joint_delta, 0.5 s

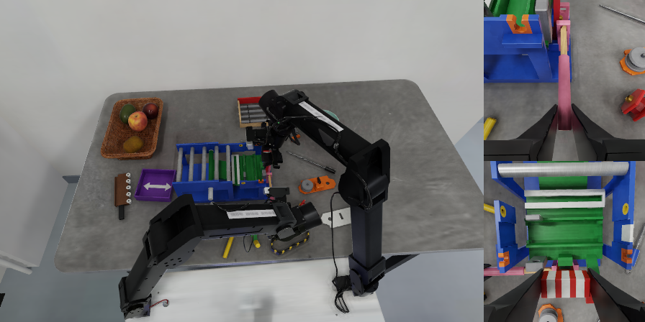R joints 26 115 108 -72 -14 -59, 368 -82 143, 2 24 -97, 100 -5 1, 48. L joints -75 121 87 -41 -41 -67, 230 -93 68, 68 -1 -74, -3 -100 -1, 13. Camera -134 23 865, 57 -4 -82, -8 -100 -1

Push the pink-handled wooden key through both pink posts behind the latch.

R500500500500500500455 L517507514509505523487
